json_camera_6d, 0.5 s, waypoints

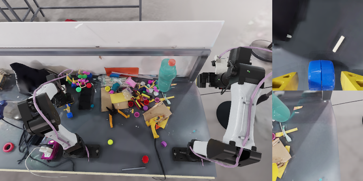R 346 -36 694, 2 4 100, 100 4 -2, 94. L -440 82 954, -11 41 91, 92 -31 25, 46. Camera 892, -2 -50 -87
{"right": {"position": [0.346, -0.036, 0.694], "rotation": [0.036, -0.998, 0.042, 0.999, 0.035, -0.020], "gripper": 0.094}, "left": {"position": [-0.440, 0.082, 0.954], "rotation": [-0.387, -0.858, 0.338, 0.915, -0.313, 0.253], "gripper": 0.046}}

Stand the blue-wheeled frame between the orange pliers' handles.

{"right": {"position": [0.346, -0.036, 0.694], "rotation": [0.036, -0.998, 0.042, 0.999, 0.035, -0.020], "gripper": 0.094}, "left": {"position": [-0.440, 0.083, 0.961], "rotation": [-0.370, -0.870, 0.327, 0.923, -0.302, 0.241], "gripper": 0.042}}
